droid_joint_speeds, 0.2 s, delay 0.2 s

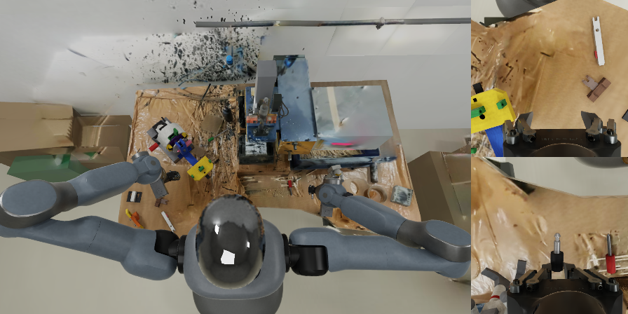R joints -53 -9 -18 130 -65 17 -38, 293 -371 48, 33 -4 -94, 10 100 -1, 19. L joints -100 -42 152 -134 2 -9 38, 299 283 155, 12 -2 -99, -42 90 -7, 75. Camera -16 -15 1283, 36 1 -93, -1 -100 -1

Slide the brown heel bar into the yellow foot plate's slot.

[0.00, 0.00, 0.00, 0.00, 0.00, 0.00, 0.00, 0.97, -0.04, 0.22, 0.12, 0.03, -0.16, 0.25, 0.20, 0.26]
